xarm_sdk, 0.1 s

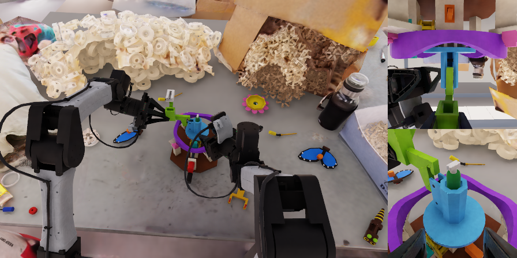R 417 -84 127, 68 64 -35, 68 -73 -1, 50. L 456 61 146, 4 -94 -33, 100 3 1, 18. Camera -48 -95 761, 60 7 -80, 12 -99 0
right.set_servo_cartesian([416.6, -83.6, 127.3, -179.2, -69.6, 42.4])
right.set_gripper_position(435)
left.set_servo_cartesian([456.2, 60.6, 146.3, 177.5, 70.7, 89.6])
left.set_gripper_position(155)

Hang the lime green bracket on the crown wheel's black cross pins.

right.set_servo_cartesian([416.4, -83.4, 127.5, -179.2, -69.7, 42.6])
right.set_gripper_position(440)
left.set_servo_cartesian([456.2, 53.3, 143.2, 178.4, 70.6, 89.2])
left.set_gripper_position(35)
